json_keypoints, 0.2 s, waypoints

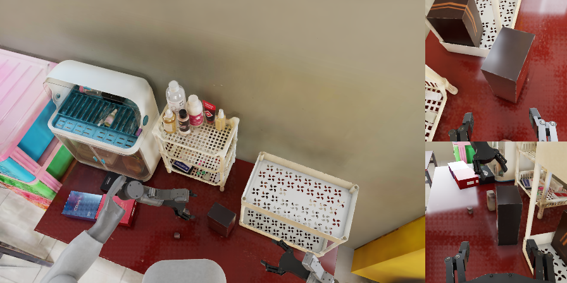R 224 -224 209, 53 82 -19, 84 -55 -1, 72. L 398 38 176, 0 -76 -65, -99 8 -10, 72. Camera 34 -49 1290, 50 1 -87, -1 -100 -2
{"right": {"points": [159.9, -322.8, 232.0, 185.3, -198.7, 209.6, 262.8, -249.1, 209.1]}, "left": {"points": [398.0, 128.7, 254.4, 352.6, 41.6, 171.6, 443.7, 33.8, 180.8]}}

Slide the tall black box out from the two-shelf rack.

{"right": {"points": [187.7, -285.1, 188.5, 200.0, -158.7, 168.2, 282.4, -200.6, 167.9]}, "left": {"points": [430.0, 88.6, 273.4, 362.9, 26.1, 183.3, 449.3, -6.1, 188.7]}}
